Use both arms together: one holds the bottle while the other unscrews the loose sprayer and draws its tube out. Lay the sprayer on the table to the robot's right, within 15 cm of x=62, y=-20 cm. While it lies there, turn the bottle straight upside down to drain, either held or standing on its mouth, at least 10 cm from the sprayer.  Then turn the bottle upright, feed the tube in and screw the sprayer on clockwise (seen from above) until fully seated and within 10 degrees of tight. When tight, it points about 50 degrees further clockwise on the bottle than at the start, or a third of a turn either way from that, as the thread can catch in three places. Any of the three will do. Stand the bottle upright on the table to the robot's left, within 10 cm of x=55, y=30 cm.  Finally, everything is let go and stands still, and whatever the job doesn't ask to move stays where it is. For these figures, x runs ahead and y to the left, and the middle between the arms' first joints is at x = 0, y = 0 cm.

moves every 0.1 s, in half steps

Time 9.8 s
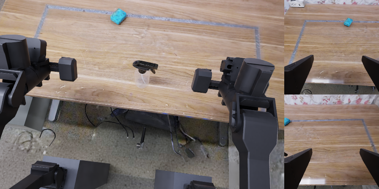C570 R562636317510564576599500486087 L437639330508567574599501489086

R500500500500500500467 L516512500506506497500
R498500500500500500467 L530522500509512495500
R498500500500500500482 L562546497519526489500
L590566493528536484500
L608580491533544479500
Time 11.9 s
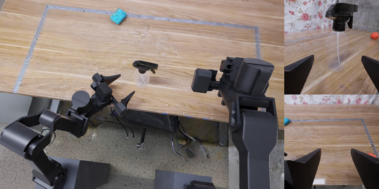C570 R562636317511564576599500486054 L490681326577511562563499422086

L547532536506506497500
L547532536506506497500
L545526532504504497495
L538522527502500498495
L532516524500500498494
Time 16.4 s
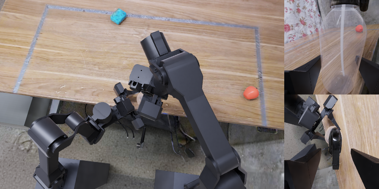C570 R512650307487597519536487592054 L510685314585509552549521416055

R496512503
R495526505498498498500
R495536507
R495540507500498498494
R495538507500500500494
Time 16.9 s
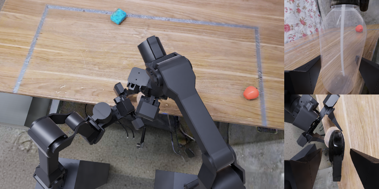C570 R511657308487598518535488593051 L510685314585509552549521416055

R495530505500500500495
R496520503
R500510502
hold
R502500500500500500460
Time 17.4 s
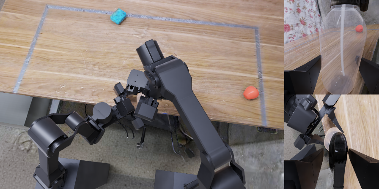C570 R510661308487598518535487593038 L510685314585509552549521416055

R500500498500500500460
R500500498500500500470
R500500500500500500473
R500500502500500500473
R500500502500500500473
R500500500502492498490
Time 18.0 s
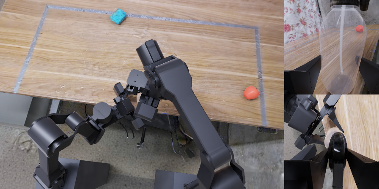C570 R510661308487598518534488593028 L510685315585509552550521416055

R500500500503486495490
R502498500505470493490
R502498500507456491490
R502498500509446491490
R504496499509446489490
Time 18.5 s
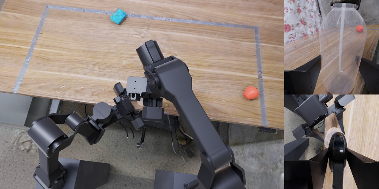C570 R510661308487597518501482598028 L510685315585509552550521416055

R502494500505458491490
R502490498503470495490
R502492498503472495490
R502492500505466493490
R502494500509452491490
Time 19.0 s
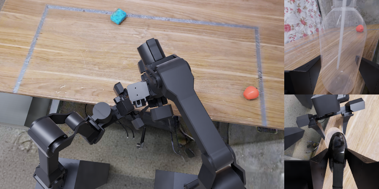C570 R510659308487597518470479593028 L510685315585509553550521416055

R502498500509442489490
R502502500508438487490
R502504502508442487490
R500504502507458491490
R500504500503472495490
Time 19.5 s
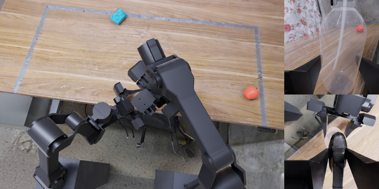C570 R510659308487598518431478569028 L510685315585509553550521416055

R500502500502488498490
R500500500
hold
hold
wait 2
R500500502500502502527
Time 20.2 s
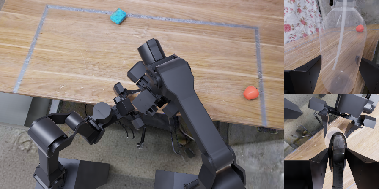C570 R510659308487598518428478566028 L510685315585509553550521416055

R500500502500502502527
R500502500500500500526
R500502498500500498505
hold
hold
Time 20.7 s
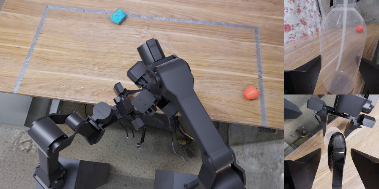C570 R510659308487597518429478566054 L510685315585509552550521416055

hold
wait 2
R502494500
R502490498
R503474494
R505458491
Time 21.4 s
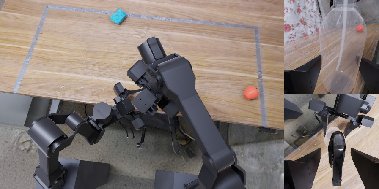C570 R510657308487598518429478567054 L510685315585509552550521416055

R505454491506516511500 L498496502
R501456492509534521500 L496494503498498498490
R499468494513556535500 L493492505495494497490
R495482495514566544500 L491492507495492495490
R495492497511570551500 L491488509495492495490
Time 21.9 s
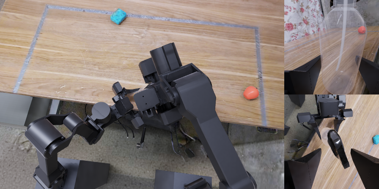C570 R511647306474590535468458585054 L508684316583508555553518417055

R497494496510568555500 L491490507493494495490
R497496492506564560500 L491490507493494495490
R499500494505560562500 L489492508493492495490
R496500501503556566500 L489488508495492495490
R493502505501552566500 L489490508493492495490
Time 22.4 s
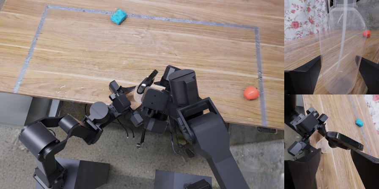C570 R511647305459571557533454582054 L506681317580507559558512420055

R486508512498546573500 L489490508493492493490
R484510518497544577500 L487490508493492493490
R485510520498534575500 L489492508493492495490
R484512518500526569500 L489490508495494495490
R486510516509510551492 L491490507495494495490
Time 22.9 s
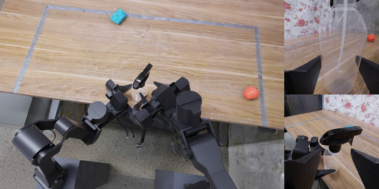C570 R507650310444538574579495561051 L504679320576506564564504424055

R486510514519502536492 L491490507493494495490
R491506507519498520500 L493494507495494497490
R495506505516498510500 L494496503
R496504501508498503500 L498498500
hold
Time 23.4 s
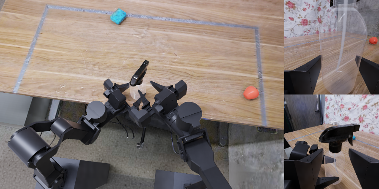C570 R505651311440521577579499562046 L502677320574506567567501425055

hold
hold
hold
R499504504
R493504509
R486508516498502502500
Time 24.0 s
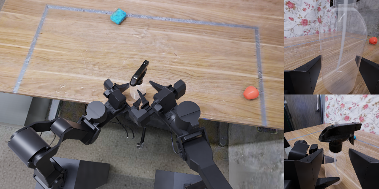C570 R504652312440521577579499562046 L502677320574506567567501425055

R479510523
R479510525
R481508523500502500500
R485506522500504500500
R485506522
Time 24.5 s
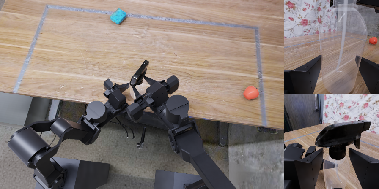C570 R499654318441521578580499560046 L502677320574506567567501425055

R488502516500502502500
R491500509
R495500505
hold
R498498500500502500460
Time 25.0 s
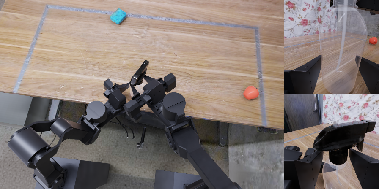C570 R498655320442521579581500559039 L502677320574506567567501425055

R500498500500502500460
R500500500500500500469
R500498500500500500473
R500498500500500500473
R500498500500500500473
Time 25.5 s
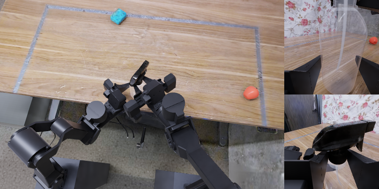C570 R498655320443521579581500559028 L502677320574506567567501425055

hold
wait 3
R500492502
R500488500
R498468500
R498450502
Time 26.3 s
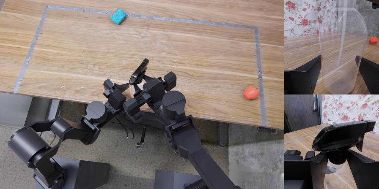C570 R498652320443522579581500559028 L502677320574506567567501426055

R498426502500504502490
R498418498499506504490
R493406493498506502490
R490398489500506502490
R497404492500508500490
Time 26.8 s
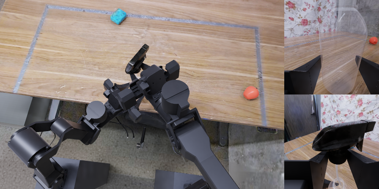C570 R496628319446521581583501556028 L502677320574506567567501426055

R508410499500510500490
R534452524498516486490
R555492543496520474490
R566548555489516451490 L497498505498498500490
R569578557485510435490 L493496507498496500490
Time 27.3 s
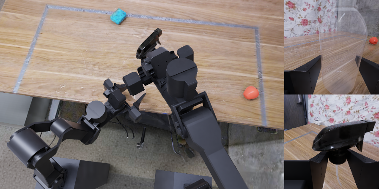C570 R507625327463535586588483545028 L502677321574507567567501426055

R564594554480502428490 L482488517500492500490
R562594550478498430490 L471482524500486500490
R562594550474490431490 L458474534500482500490
R566600551470486430490 L453468537500480500490
R568602551464480432490 L446466536500478500490
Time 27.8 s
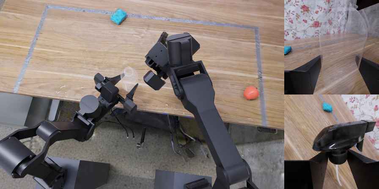C570 R521647339487565575565449556028 L494672327566506575575501434055

R566600551461476435490 L448466534500478500490
R566600549455472442490 L444470530500478500490
R566600551454468444490 L443466528500480498490
R564600550451462450490 L452474521500482500490
R565598547449460455490 L464480515500486500490
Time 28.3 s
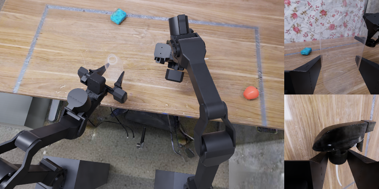C570 R539675353512591540514458590028 L480664335550506586586501450055

R549594535457468468490 L481490507500494500490
R538590525466476476490 L490496503
R516580514481488491490
R505570505490496497490
R502552502
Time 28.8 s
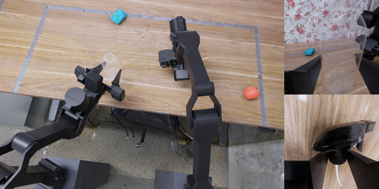C570 R546695357520595523495478597028 L478663335548506587587501452055

R500540500
R500524500
R500514500
R500506500
hold
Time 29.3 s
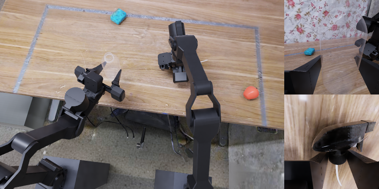C570 R546700357520595523496478597028 L478663335548506587587501451055

hold
hold
R500502500498500498517
R500500500500500500517
R498500500500498500516
hold
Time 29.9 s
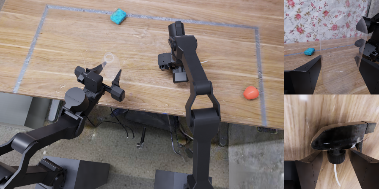C570 R546700357520595522495478597044 L478663335548506587587501451055

hold
hold
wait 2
R498496498 L500498500497498496490
R500492498 L502498500495498493490
R495480495 L502500500483500466490
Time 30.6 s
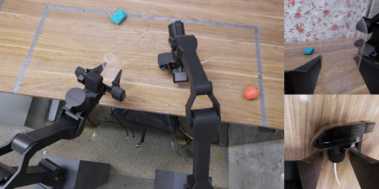C570 R546700357520595522495479598043 L479663335548506587588498452055

R493468495 L500500502472498443490
R491458491508500499500 L500502500458498419490
R488456488514500498500 L500502500450498406490
R490466487516500496500 L500502500450500402490
R490472489516500496500 L500500502452500406490
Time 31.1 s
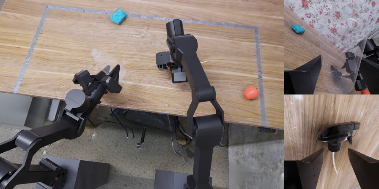C570 R543690354521593529494472596043 L479662335548502587562429468055

R495488493508500497500 L498502502450502406490
R500494498 L500502500448502400490
L500502500447504398490
L500502498447504398490
L498502500447506398490
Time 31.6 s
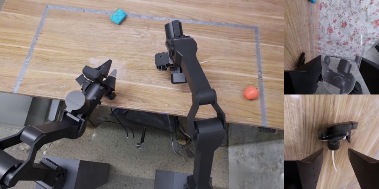C570 R543689354522592533494468595043 L479662336548498588475404512055

L498502498447506398490
L498500498447506398490
L496500501447508398490
L498502500450510404490
L498502500453510410490
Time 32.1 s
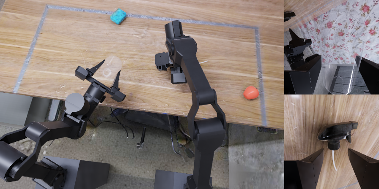C570 R543689354522592533494468595043 L478662336548494587416470544055

L500502498467506436490
L498502498478504461490
L500502500492502485490
L498504500495500495490
hold
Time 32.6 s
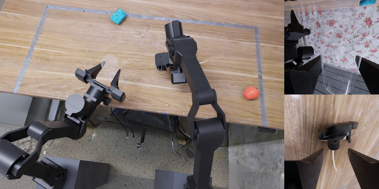C570 R543689353522592532494468595043 L478662335548493587412498548055

hold
hold
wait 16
L502500502508498515490
L502500500514498528490
R498500500 L502498502530494558490
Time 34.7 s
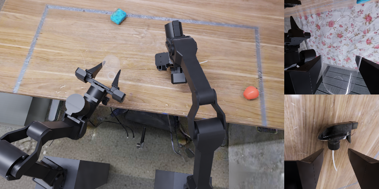C570 R543689354522592533494468595043 L478663335548494588413482546055

R500502502 L502500500542492581490
R505512503 L500498502547492592490
R507522505 L500498502547492592490
R509532507500502498500 L500500502550494594490
R509536509 L500498502552494598490
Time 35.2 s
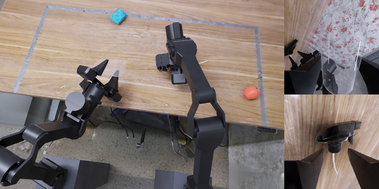C570 R544693355523592533494468594043 L478663336548498588458412521055

R507534509 L500500500553494602490
R507530509 L502498500553496602490
R507526507 L500498502553496602490
R505524507 L502500500553498602490
R505514503 L500500500553498602490
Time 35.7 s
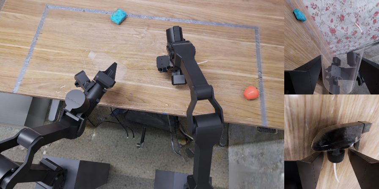C570 R545699357523592533495468595043 L479663335548502588544413478055

R504508501 L500500500553500602490
R500502500 L498500500550500598490
L500498500547500592490
R498502500500500500460 L500498500542500581490
R500500500500500500460 L500498500536502572490
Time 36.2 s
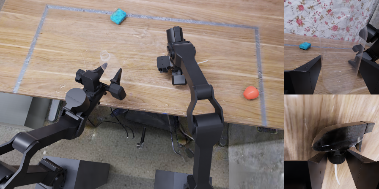C570 R546700357523592533495468594029 L479663335548506587587484453055

R500500500500500500471 L498498500522502543490
R500502500500500500473 L500500500511502521490
R500500500500500500473
R500502500500500500473
hold
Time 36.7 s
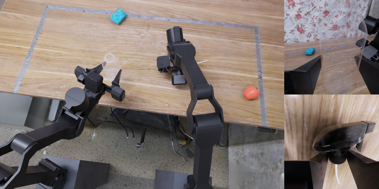C570 R546700357523592533495468594028 L478663335548506588588501452055

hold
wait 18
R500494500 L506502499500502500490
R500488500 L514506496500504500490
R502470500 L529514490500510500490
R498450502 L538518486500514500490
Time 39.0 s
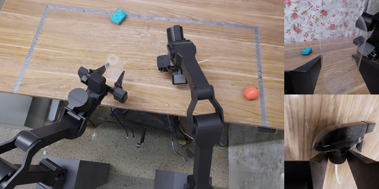C570 R546697357523592532494468595028 L482665334552506585585501448055

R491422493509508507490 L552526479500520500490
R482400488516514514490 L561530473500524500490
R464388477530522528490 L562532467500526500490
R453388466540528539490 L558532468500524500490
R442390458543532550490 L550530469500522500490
